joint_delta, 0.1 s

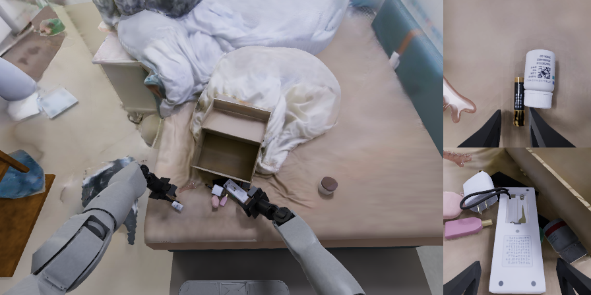R joints 2 -12 24 64 5 5 23, 497 -49 36, 59 62 -52, 74 -67 5, 70. L joints 28 27 -46 -33 -22 -40 64, 500 276 17, -23 -52 -82, -91 41 -1, 26. Torso joints -350. Base. Camera 161 61 976, 54 -1 -84, 0 -100 0

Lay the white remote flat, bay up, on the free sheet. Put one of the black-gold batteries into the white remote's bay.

R500500500500500500500499 L499500500501500502500501 B500500500
